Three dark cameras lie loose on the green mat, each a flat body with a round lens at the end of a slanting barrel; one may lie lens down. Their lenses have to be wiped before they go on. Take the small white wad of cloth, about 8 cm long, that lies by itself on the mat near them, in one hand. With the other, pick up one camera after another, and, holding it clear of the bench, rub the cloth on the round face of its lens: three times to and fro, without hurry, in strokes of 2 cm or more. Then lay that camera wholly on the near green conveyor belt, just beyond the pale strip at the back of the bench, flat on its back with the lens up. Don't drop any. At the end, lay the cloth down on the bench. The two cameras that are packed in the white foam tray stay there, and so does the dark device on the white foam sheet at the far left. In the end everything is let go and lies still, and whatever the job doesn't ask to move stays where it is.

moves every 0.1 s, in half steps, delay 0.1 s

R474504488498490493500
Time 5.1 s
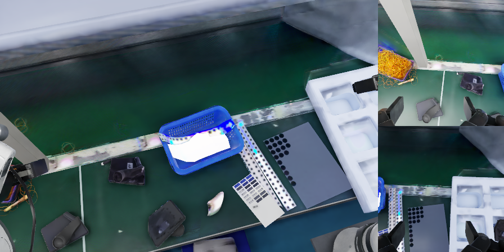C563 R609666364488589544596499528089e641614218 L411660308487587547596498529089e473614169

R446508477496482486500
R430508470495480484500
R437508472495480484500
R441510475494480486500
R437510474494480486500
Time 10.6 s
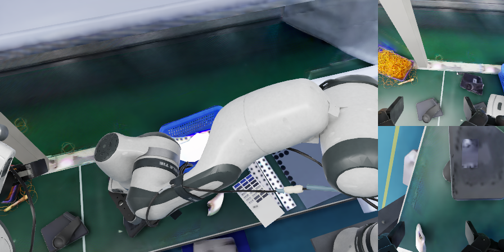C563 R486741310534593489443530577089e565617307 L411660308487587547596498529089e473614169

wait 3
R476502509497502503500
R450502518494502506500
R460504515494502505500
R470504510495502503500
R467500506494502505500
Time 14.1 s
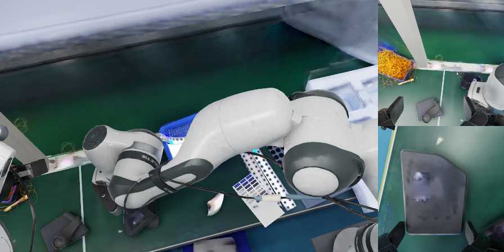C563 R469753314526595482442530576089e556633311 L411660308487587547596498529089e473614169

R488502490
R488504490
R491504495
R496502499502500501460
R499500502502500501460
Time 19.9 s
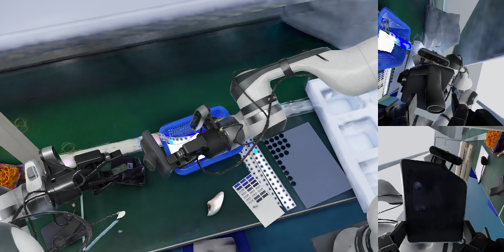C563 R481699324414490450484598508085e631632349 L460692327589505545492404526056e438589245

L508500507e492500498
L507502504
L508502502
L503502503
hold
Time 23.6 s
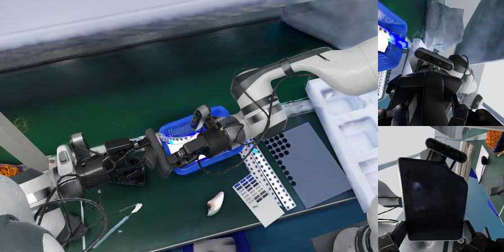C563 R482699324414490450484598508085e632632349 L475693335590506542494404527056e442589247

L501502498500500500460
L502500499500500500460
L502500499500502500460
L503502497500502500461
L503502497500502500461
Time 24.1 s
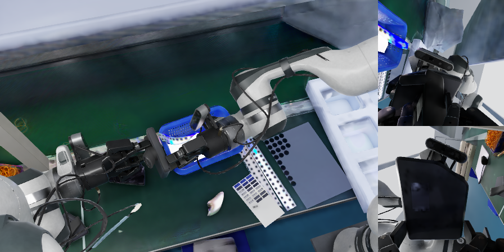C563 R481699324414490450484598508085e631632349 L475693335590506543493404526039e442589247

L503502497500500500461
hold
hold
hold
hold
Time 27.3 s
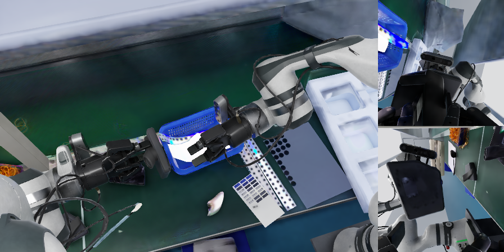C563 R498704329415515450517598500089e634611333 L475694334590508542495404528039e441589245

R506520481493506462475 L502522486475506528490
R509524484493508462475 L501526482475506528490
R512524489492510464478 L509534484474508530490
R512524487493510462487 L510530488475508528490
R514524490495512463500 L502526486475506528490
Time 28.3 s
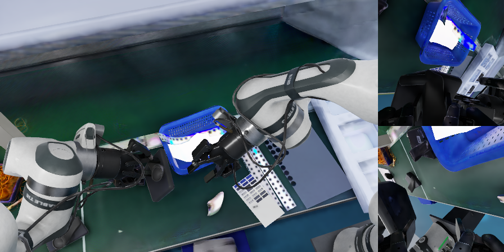C563 R504717323433563461573565479064e614590301 L478709327575564514542437565039e431588228

R514526490498518466500 L502528488475506528490
R513524491498520466500 L500526487475506528490
R516524496500520466500 L502528488475506528490
R516522495501520469500 L502526488475506528490
R516526490502522467500 L502526488475506528490
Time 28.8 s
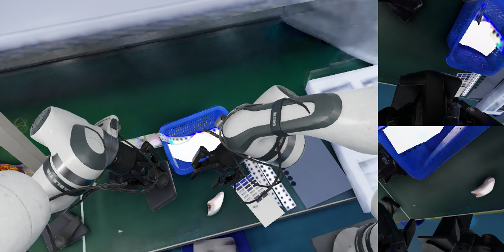C563 R508724321450581471585540464064e606588289 L478717323557582492558467574039e439587235

R515526492504522466500 L501526490474506530490
R515528492506522468500 L502526488474506530490
R514526494506524468500 L503526490475506528490
R516526495507524471500 L501512496485502514490
R516524495507524469500
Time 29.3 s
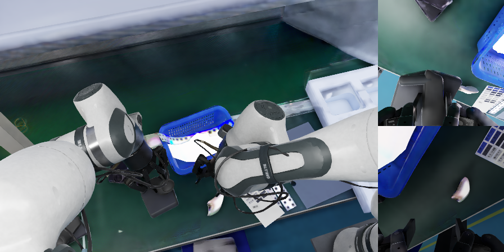C563 R512731318470594483583517447064e600589281 L479724319534589470566500575039e450588245

R514524494509526471500 L498494499
R514524496511526472500
R514524496513526472500
R514524496513526472500
R507512498507514483500
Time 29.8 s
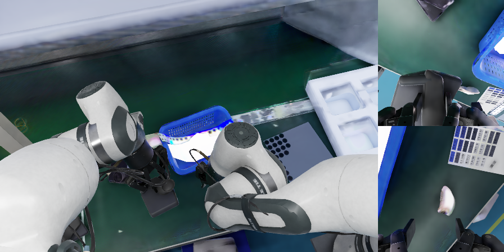C563 R517738317493600496570502429064e589593265 L479724319534589469566500575039e451588247

R505510497502504494500
R507510498498504499500
R509516497
R506516495502502499500
R507514498
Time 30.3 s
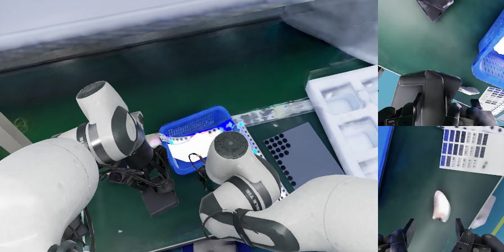C563 R518741316499600498567500426064e585596259 L479724319534589470566500575039e450588246

R507512498502504499500
R505512497
R504510499
R502504501
R499500502
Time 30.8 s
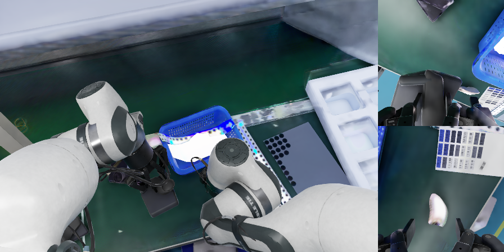C563 R520744315499600500566500425064e583598257 L479724319534589470566500575039e450588246

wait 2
R501504502501502498500
R503510503
R504512501
R504514501
R503512503500502500500
R505514504
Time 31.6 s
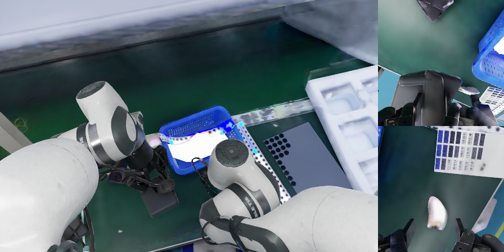C563 R521746315500600500565500424064e581599256 L479724319534589470566500575039e450588246

R504512501
R504514501
R504512501500502500500
R503514503
R502514501
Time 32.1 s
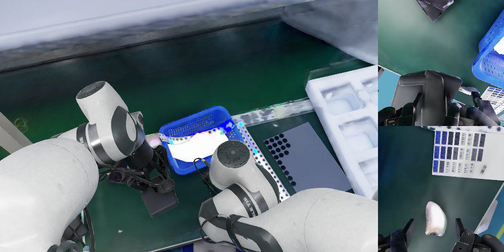C563 R522749316500600500564500423064e579600256 L479724319534589470566500575039e450588246

R499514502
R498514501
R498514499
R500514500
R499514502
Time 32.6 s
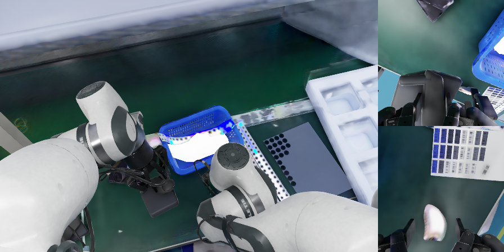C563 R523753316501600500564500423064e576602256 L479724319534589470566500575039e450588246

R498514501
R499514502
R498514499
R498514499
R498514501
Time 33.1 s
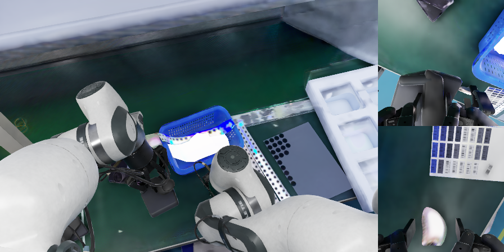C563 R523756316501600500564500423064e574604255 L479724319534589470566500575039e450588246

R498514501
R498514501
R499512502
R499510502
R498508499
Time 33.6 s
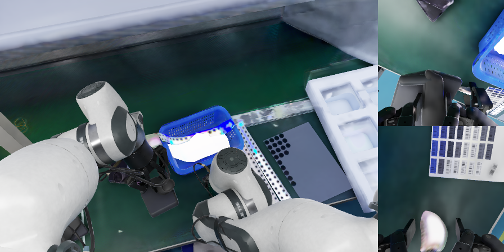C563 R523759316501600500564500423064e571606255 L479724319534589470566500575039e450588246

R498508499
R498508501
R499508502
R499510502
R498510499
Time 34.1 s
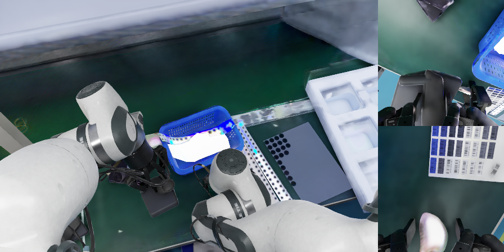C563 R523761316501600500564500423064e570608255 L479724319534589470566500575039e450588246

R498508499
R498508501
R499508502
R499510502
R498508499
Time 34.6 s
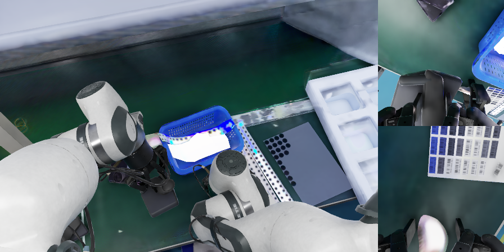C563 R523762316501600500564500423064e568609255 L479724319534589470566500575039e450588246

R500500500
R500500500
hold
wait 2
R501494498
R499488498
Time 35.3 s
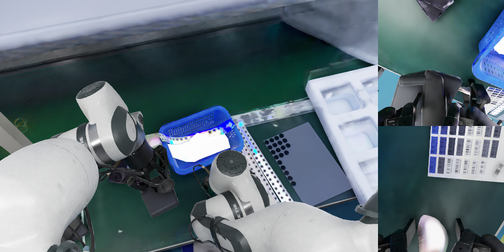C563 R523762316500600500564500423064e568609255 L479724319534589470566500575039e450588246

R497484495
R497484495
R499488496
R501492498500500500460
R501496498500500500460
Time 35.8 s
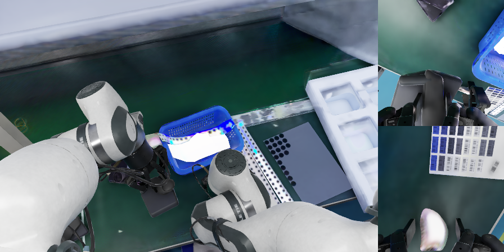C563 R522759315500600500564500423062e570607254 L479724319534589470566500575039e450588246

R500498500500500500460
R500500500500500500460
R501500498500500500460
R501500498500500500467
R501500498500500500470
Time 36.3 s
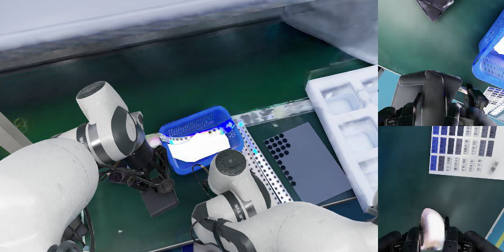C563 R522759315500600500564500423030e571607254 L479724319534589470566500575039e450588246

R500500500500500500470
R500500500500500500470
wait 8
R498458499
R496416499500498500490
R495424494499482502490
R501462496501468502490
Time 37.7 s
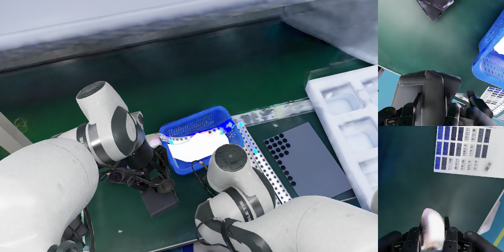C563 R521749315500600500567500425029e578602254 L479724319534589470566500575039e450588246

R500486508506464502490
R493480502503462503490
R487480500503462503490
R489486503503464503490
R485488500506464502490
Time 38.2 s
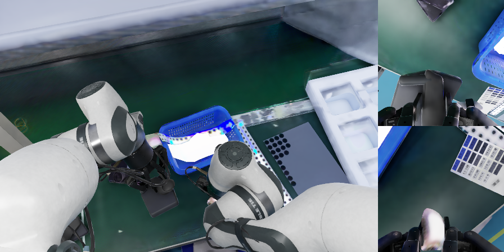C563 R519744315497600503588504453029e585597258 L479724319534589470566500575039e450588246

R484484497506464502490
R486482498506464502490
R488480498503464503490
R490482499504464501490
R490480499506464502490
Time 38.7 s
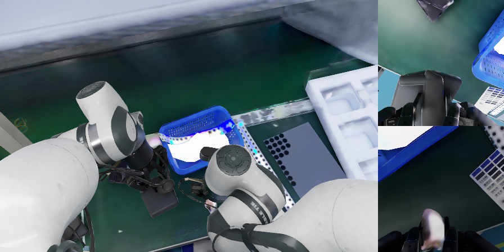C563 R515740314494600506599507486029e588594260 L479724319534589470566500575039e450588246

R490482499506464502490
R490482497506464502490
R491480501506464500490
R488478498506464500490
R489480496506464500490
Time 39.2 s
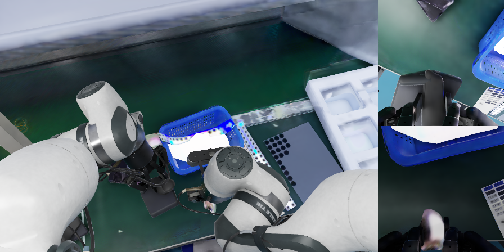C563 R512735313491599508598507521029e593592263 L479724319534589470566500575039e450588246

R490482499506464500490
R492482500506464500490
R490480499508464500490
R490478499508464500490
R490480499506464500490
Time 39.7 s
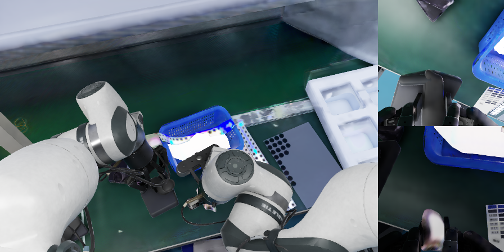C563 R510730312488599511584504553029e597590265 L479724319534589470566500575039e450588246

R490480499506464500490
R490480499506464500490
R494486500504480499490
R499494502
R500498506
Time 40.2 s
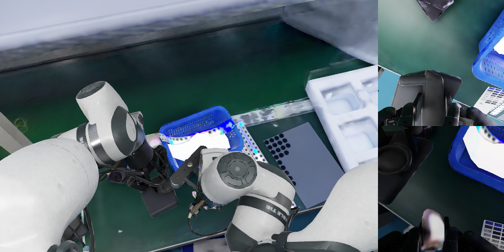C563 R508727310486598512568500574029e600589266 L479724319534589470566500575039e450588246

R498498506
R499498504
R497496503
R498496501
hold
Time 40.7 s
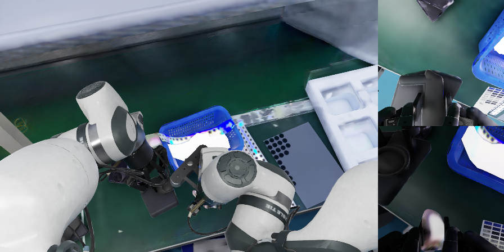C563 R508726311486598513568500574029e600589266 L479724319534589470566500575039e450588246

hold
hold
R496494499504484499490
R492486498509468499490
R490482497511466499490
R490482497511466499490
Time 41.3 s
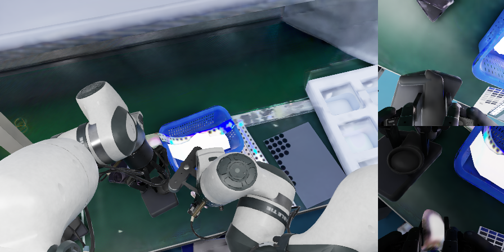C563 R506724310485598515556496583029e601589264 L479724319534589470566500575039e450588246

R492482498509464499490
R492482498509464499490
R492482498509464497490
R492482498509464497490
R490482497509466497490
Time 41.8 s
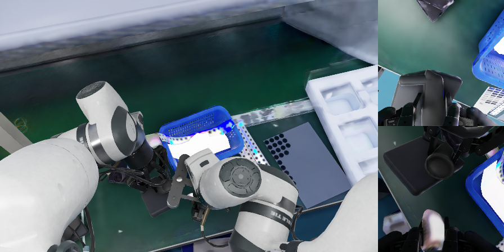C563 R504720309481597517524487596029e604589262 L479724319534589470566500575039e450588246

R490482499509466497490
R490482499512466495490
R490482499512466495490
R490482499512464495490
R490482499510464495490
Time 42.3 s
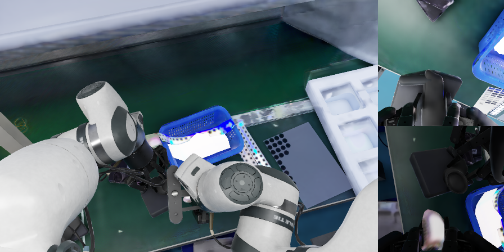C563 R501715308478595521491477597029e607589261 L479724319534589470566500575039e450588246

R490482499510466495490
R490482499510466495490
R489484501512466495490
R489484501512466495490
R485484502512466495490
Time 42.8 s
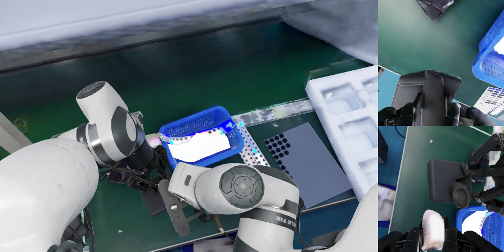C563 R498710308475594523459469586029e609588261 L479724319534589470566500575038e450588246

R485484502512466493490
R486486504512466493490
R484488504512466493490
R479492508507476496490
R476494511502488499490
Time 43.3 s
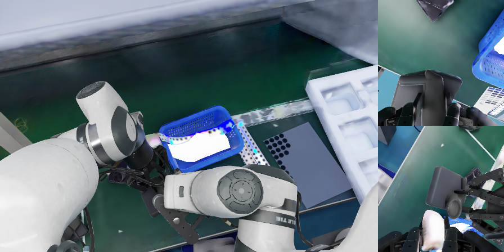C563 R494706308473593526434463565029e609588262 L479724319534589470566500575038e450588246

R477496514502492499490
R482498511502492499490
R486502506
R489506509
R488508511
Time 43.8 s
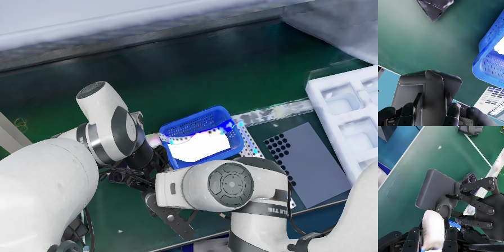C563 R490705311472592526429462559029e606588267 L479724319534589470566500575038e450588246

R488508511
R488506507
R493504504
hold
hold
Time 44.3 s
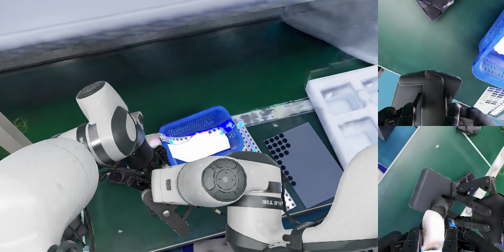C563 R488706313472593526429462559029e604588271 L479724319534589470566500575038e450588246

hold
R498506501498502501490
R497512503493502502490
R497512503495502503490
R497508503
R498506501
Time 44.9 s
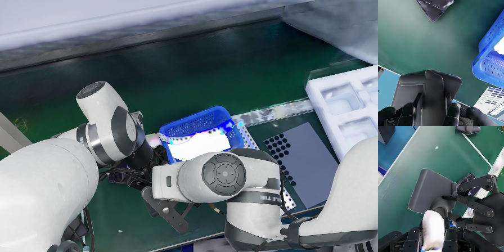C563 R487708314471593523431463562029e603588274 L479724319534589470566500575038e450588246

R496510499
R495512503
R495510503
R497508503
R497508503
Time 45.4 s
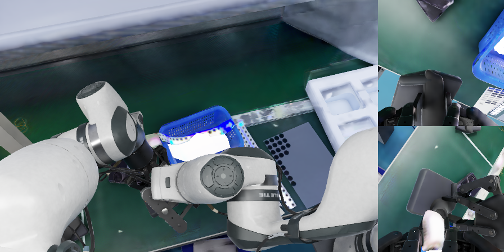C563 R487710314471593524431463562029e602588277 L479724319534589470566500575038e450588246

R498510501
R500500500
R500500500 L502498499
L504498499
hold
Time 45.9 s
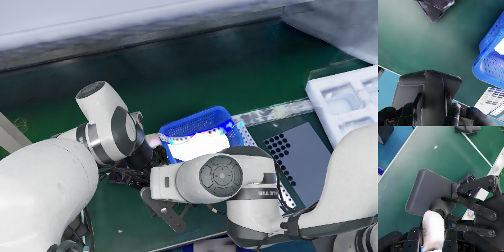C563 R486710314471593524431463562029e602588279 L479724319534589470566500575038e450588246

hold
R497504495
R493502489
R485502481
R479500473 L501498504
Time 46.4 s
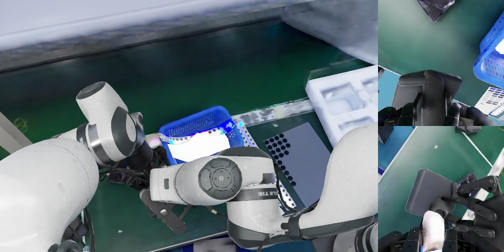C563 R486710313471593524431462562029e602588279 L479724319534589469566500575038e451588247

R480500475 L501498504
R489502482 L499498504
R498504499 L494502498
R504506507 L494502498
R513508519 L496502501
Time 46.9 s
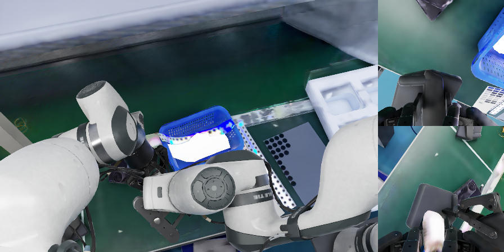C563 R483711310471593524431463562029e600589283 L479724319534589470566500575038e451588247

R520510525
R526508531 L499500496
R527504534 L499500496
R523502526 L499498496
R518502516
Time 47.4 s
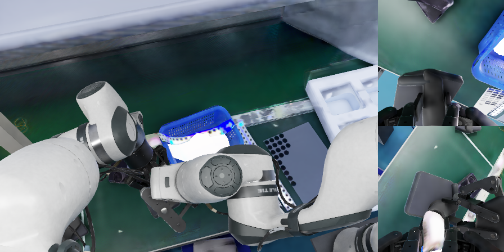C563 R487712315471593523431463562029e601588281 L479724319534589470566500575037e451588247

R504502501
R497502491
R482502476
R471502464 L503500503
R473502466 L505498506
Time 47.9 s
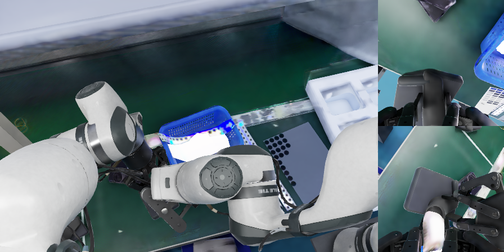C563 R486712314471593524431462561029e601588281 L478724319534589469567501575037e450588246

R482502478 L505498504
R497502495
R503504503
R513506519 L499504498
R519508527 L499504498
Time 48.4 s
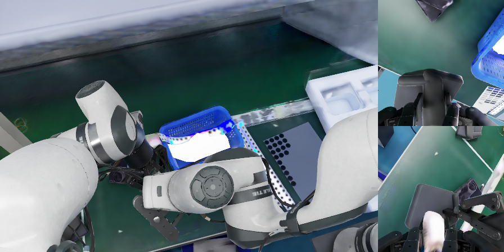C563 R483712310471593523431463562029e600589285 L479724320534589470566500575037e450588246

R527508534 L499502496
R534506538 L498500493
R535504536 L495500488
R530506530 L496500486
R508504502 L497496495
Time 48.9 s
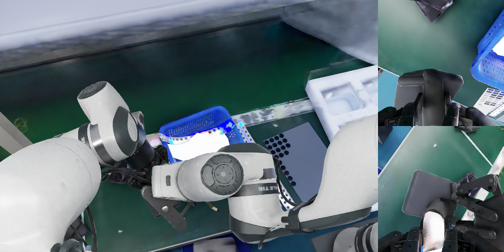C563 R487712316470593524431462562029e601588282 L479725320534589470566500575037e451589247

R500504492 L497496497
R487504479 L497496497
R478504468
R476504468 L502498507
R484504472 L506498508
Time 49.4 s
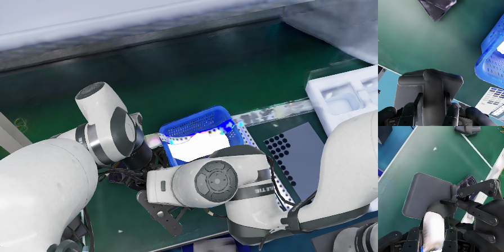C563 R484712312471593524431462561029e600589284 L478724319534589469567501575037e450588246

R497504489 L505500504
R506504502
R515504519 L495504496
R521504525 L495504496
R529504530 L497502495
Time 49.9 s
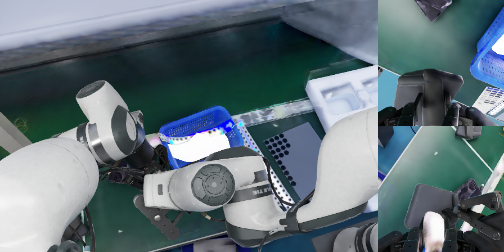C563 R483712311470593523431462562029e600589285 L479724320534589470566500575037e450588246

R535506536 L496502493
R535506536504502495490 L493504489
R526506525 L495500490
R506504500 L498496499
R499504491
